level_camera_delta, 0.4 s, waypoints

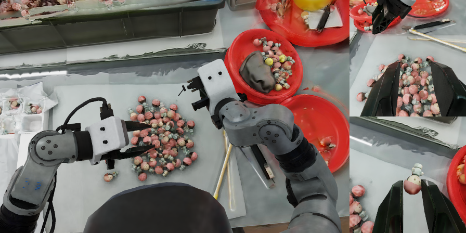R 70 597 250, -25 67 69, 92 -6 40, 17. L -51 540 127, 87 44 22, 20 10 -97, 31. Camera 675, 0 95 30, 100 0 0

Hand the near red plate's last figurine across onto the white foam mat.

R506471469513442497483 L529488508506503500501
